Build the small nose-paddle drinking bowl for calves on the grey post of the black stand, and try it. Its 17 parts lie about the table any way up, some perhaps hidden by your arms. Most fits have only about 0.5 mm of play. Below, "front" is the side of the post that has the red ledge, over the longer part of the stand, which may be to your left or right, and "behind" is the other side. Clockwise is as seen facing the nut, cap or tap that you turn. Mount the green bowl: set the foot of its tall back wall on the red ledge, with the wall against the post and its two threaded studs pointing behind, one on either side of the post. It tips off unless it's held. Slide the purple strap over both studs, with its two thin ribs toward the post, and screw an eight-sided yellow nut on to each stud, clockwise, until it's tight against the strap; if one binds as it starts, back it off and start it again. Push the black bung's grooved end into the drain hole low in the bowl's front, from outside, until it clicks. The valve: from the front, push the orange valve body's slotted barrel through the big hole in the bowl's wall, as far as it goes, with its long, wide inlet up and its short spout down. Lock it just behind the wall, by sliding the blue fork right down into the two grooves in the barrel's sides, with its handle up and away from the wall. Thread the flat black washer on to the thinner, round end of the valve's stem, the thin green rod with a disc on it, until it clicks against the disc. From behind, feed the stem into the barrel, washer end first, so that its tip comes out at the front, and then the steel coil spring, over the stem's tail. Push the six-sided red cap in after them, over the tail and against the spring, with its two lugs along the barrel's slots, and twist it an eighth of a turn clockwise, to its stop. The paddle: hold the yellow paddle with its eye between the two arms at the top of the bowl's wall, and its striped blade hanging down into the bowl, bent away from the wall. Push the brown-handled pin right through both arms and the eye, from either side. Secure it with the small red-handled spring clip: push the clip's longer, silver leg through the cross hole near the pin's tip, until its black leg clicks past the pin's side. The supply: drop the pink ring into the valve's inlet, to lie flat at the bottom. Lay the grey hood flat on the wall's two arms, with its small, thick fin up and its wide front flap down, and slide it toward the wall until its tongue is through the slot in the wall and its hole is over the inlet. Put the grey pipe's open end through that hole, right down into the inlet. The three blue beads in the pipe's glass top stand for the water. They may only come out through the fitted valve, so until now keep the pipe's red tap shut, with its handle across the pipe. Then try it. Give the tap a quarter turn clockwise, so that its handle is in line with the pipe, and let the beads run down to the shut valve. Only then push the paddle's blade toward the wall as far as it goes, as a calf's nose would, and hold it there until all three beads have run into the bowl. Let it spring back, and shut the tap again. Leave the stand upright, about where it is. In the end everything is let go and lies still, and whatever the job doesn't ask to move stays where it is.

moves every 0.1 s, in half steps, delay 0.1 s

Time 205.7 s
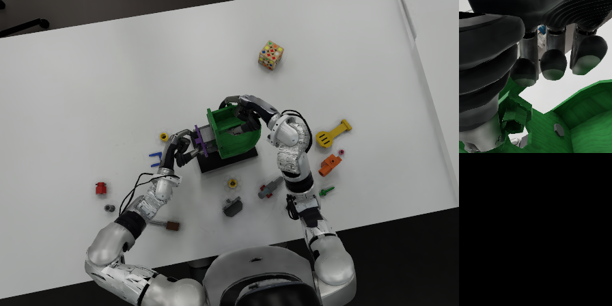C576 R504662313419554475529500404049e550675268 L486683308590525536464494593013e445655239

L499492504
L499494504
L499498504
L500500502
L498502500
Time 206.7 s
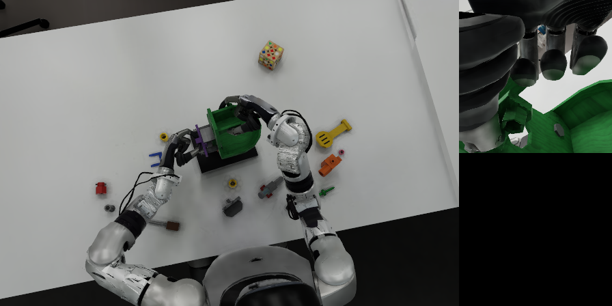C576 R504662313419554475529500404049e550675268 L486683308591524535465495594013e445655239

L502498498
L504498499
L504498499
hold
L504498499
L502498498
L502498498
L504498499
hold
L502498498
hold
L504498499
L498500498
L494500499
L494500499
L494500497
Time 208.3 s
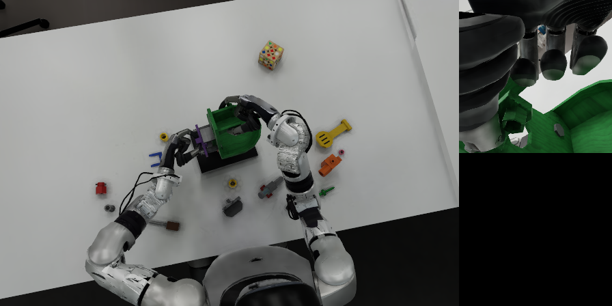C576 R504662313419554475529500404049e550675268 L486683308591524535465495594013e445655239

L494500497
L494500497
L494500499
L494500497
L494502497
L494502497
L494500499
L494500499
L494500499
L494502497
L494502497
L496502499
L498502502504498501490
L500502502
L501502504
L503502505
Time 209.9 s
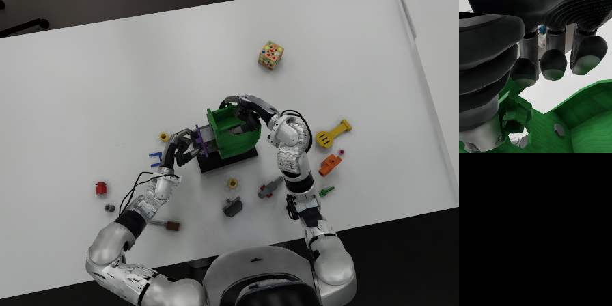C576 R504662313419554475529500404049e550675268 L486683308591524535466494594013e445655239

L503502507
L499500506
L499500504
L499500504
L499502504
L499500504
L499500504
L499500504
L499500504
L499500504
L499500504
L499500504
L499502504
L499500504
L499500504502498500514
L499500504502498500509
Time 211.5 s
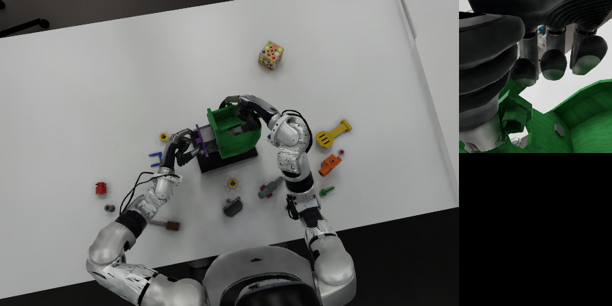C576 R504662313419554476529500404049e550675268 L486683308591524535465494594013e445655239

L499500504502498500506
hold
hold
hold
hold
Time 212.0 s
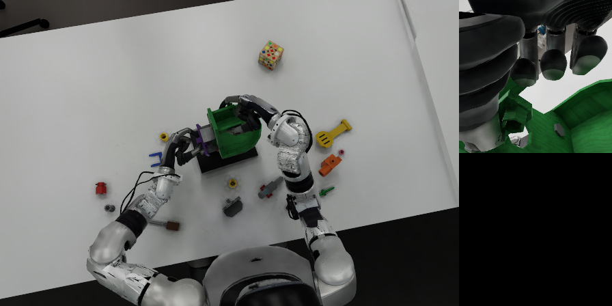C576 R504662313419554476529500404049e551675268 L486683309590523536465492593015e445656240

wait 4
L498504502
hold
L498504500
L498504500
L498504500
L498504500
hold
L498504500
L490500498
L483496495
R498502500 L481496493
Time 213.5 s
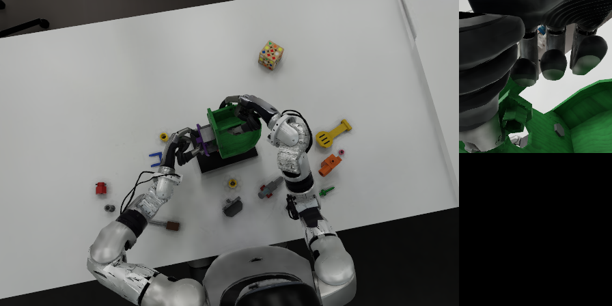C576 R504662313419554476529500404049e550675268 L487683309591523535465492594015e445656240

R498502500500502502490 L479494492
L474496495
R498504500 L470496497
R498504498500504500490 L468496496
R498504498 L469494494
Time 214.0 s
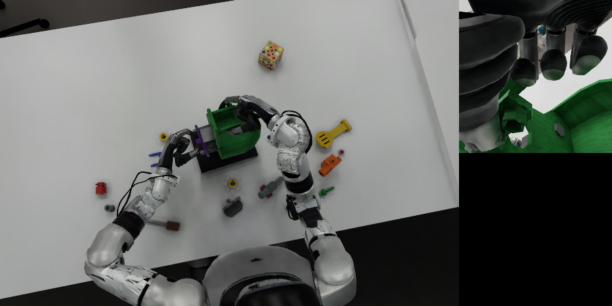C576 R504662313419553476528500404049e550675268 L485682307592523533468493594015e444655238

R500504500 L472494497
R500504502 L478494500
R500504502 L477500504500492502500
R500504500 L475502504499492504500
R500504500 L475500504499492504500
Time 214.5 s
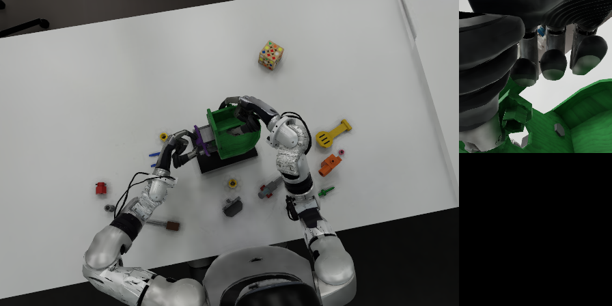C576 R504662313418553477527500404049e550675268 L485681306592522531469493595016e444654237

R500504500 L475500504500490502500
R500504502 L481502505500492502500
R502504502 L487502504500494502500
R502504502 L491500503
R500504500 L494500501
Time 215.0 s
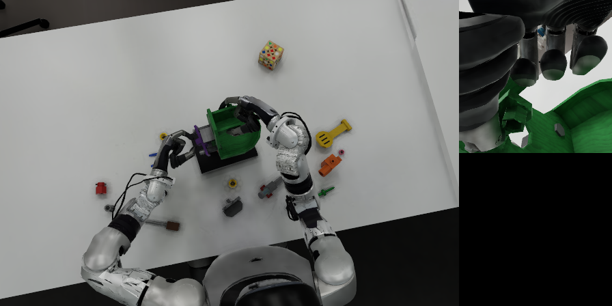C576 R504662313418553477527500404049e550675268 L483681306592523533468493594016e443654237

R500504500
R500504502
R502504502
R502504502 L489502502498502514500
R500504502 L479504504493504529500
L475508504491506541506
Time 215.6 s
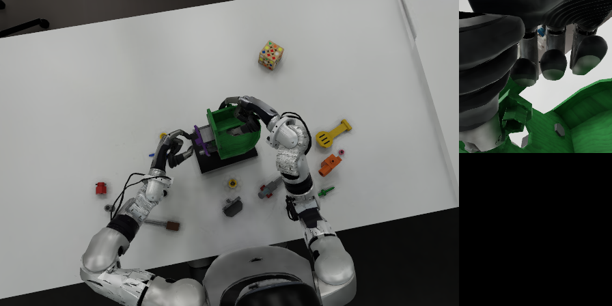C576 R504662313418553477527500404049e550675268 L481681307590527534467492594016e443652237

L475516502488506545506
L479518504488508545506
L479518506488508545500
L476520508490508545505
L472520509490506545500
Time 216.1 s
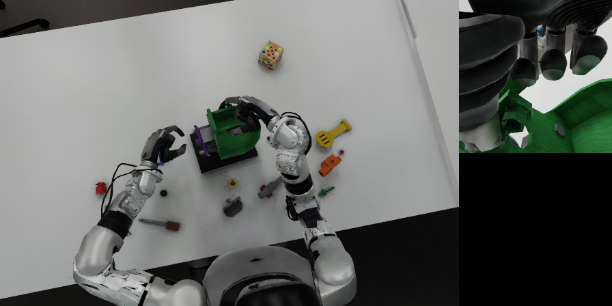C576 R504662313418553477527500404049e550675268 L476682308579556527474490596020e443646237

L474520511490506545505
L477522514490506545505
L477524516489506547506
L475522516489506547505
L475522516489504547505
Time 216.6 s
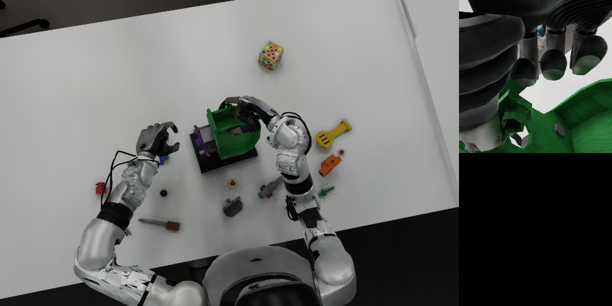C576 R504662313418553477527500404049e550675268 L471686311558579519482490598025e445643241

L475524516489504547500
L474526518489506547505
L474526520491506547505
L472526519491504547500
L472524517491504547500
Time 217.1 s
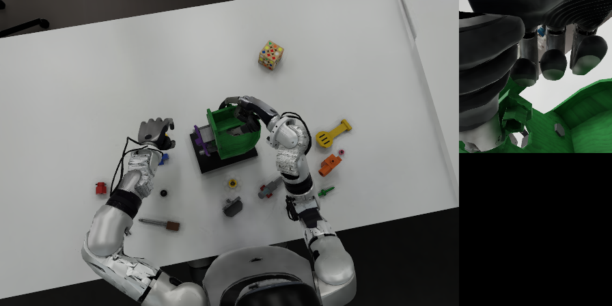C576 R504662313418553477527500404049e550675268 L467692315530595510490493599030e449642247

L470524517491504547500
L470526517491506547500
L470526517494504546500
L473520515494504542500
L475514514496502534500
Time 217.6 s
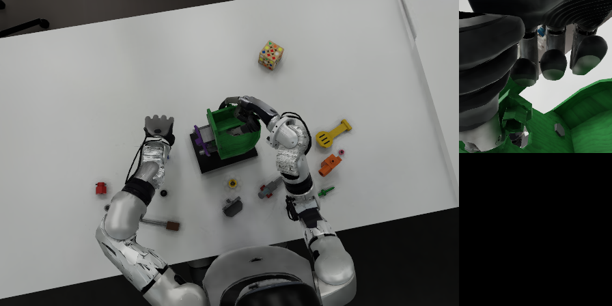C576 R504662313418553477527500404049e550675268 L464699317501600502497498600030e454644253

L478510510497502528500
L480508509497502526500
L482508509498502524500
L484508509498504524500
L482508509498504522500
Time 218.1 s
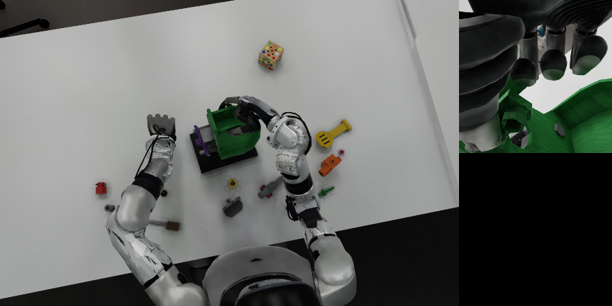C576 R504662313418553477527500404049e550675268 L462703319484599499499501600030e458645256

L485506505499502518500
L487502504500500512500
L492500501501500508500
L494500501
L496500501
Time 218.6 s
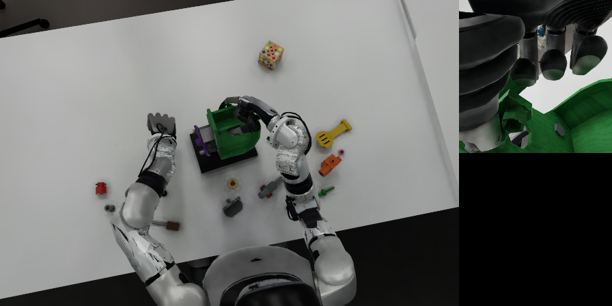C576 R504662313418553477527500404049e550675268 L460704319477597498500502600030e460646258

L494500501
L496498501
hold
hold
hold
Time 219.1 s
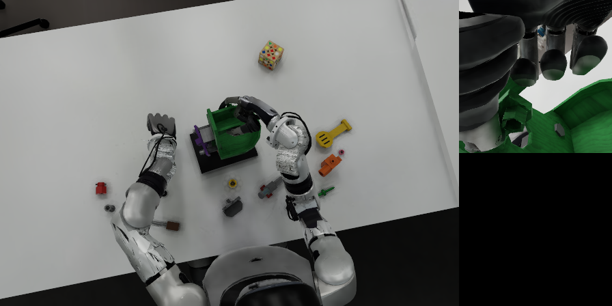C576 R504662313418553477527500404049e550675268 L460704319475597498500502600030e460647258

hold
L496514501
L494528501
L494536501
L494532501
L495528503
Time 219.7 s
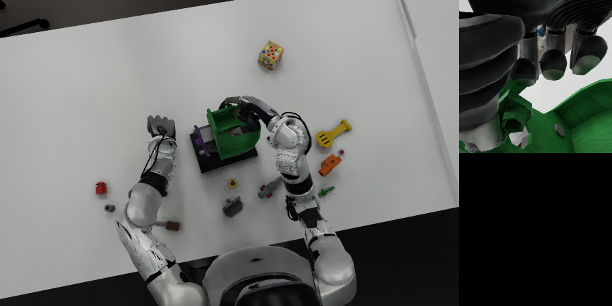C576 R504662313418553477527500404049e550675268 L458709319474597498500502600030e461650258

L493526503
L496518501500502498496
L498508500
hold
hold
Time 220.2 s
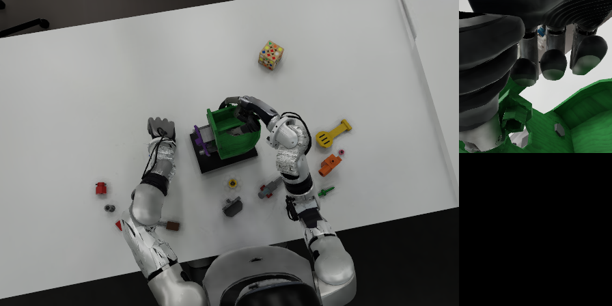C576 R504662313418553477527500404049e550675268 L458713320475597499501502600030e462653258

hold
hold
L500502498500500500494
L500502498500500500494
hold
hold
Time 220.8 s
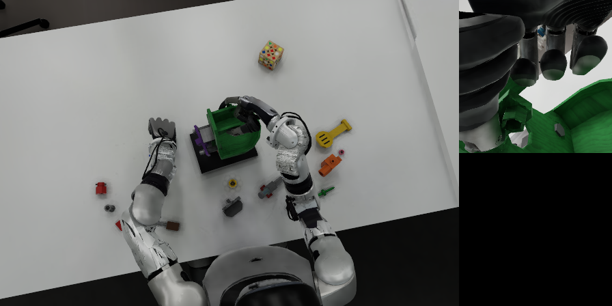C576 R504662313418553477527500404049e550675268 L458713319475597499501502600025e462653258

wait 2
L498500500500500500486
L500500500500500500486
L500500500500500500491
L500500502500500500491
L500500502500500500491
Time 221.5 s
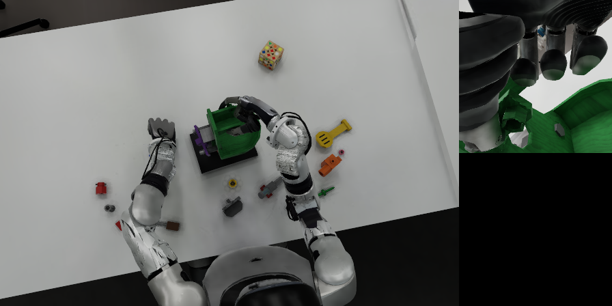C576 R504662313418553477527500404049e550675268 L458713319475597499501502600021e461653258

L500482502
L504468501
L504444499
L504428501
L506450499
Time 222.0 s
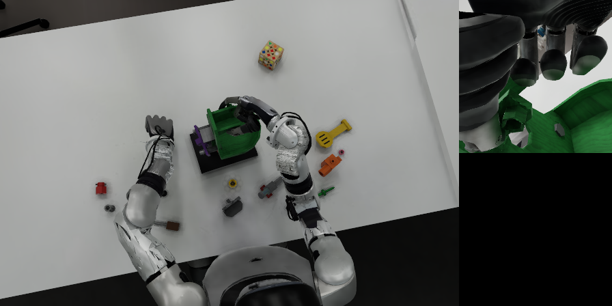C576 R504662313418553477527500404049e550675268 L457706320475597499500501600021e460649258

L508480499
L504498499
L502496502
L502494502
L500494502
L502496502
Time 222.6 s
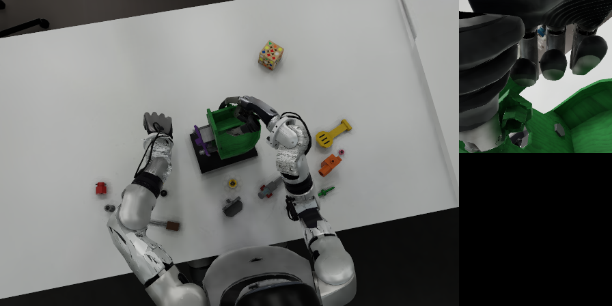C576 R504662313418553477527500404049e550675268 L458702319475597498501502600021e458645257

L500496502
L500496502
hold
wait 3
L507496493499494486490
L515490486495488471490
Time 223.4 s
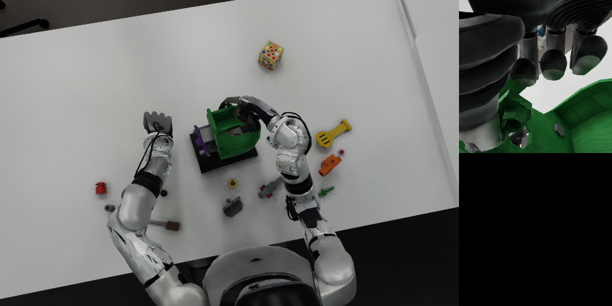C576 R504662313418553477527500404049e550675268 L458702319475597499501502600021e458645256

L522488482493484458490
L528490481494484456490
L530490479494484454490
L531492477492484454490
L531494477492484454490
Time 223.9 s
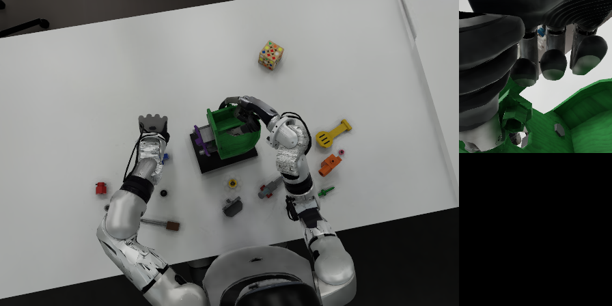C576 R504662313418553477527500404049e550675268 L460698316502600495489506599021e454643253

L531494477492484454490
L531494477492484454490
L531492477492484454490
L531490477492484454490
L531490477492484454490
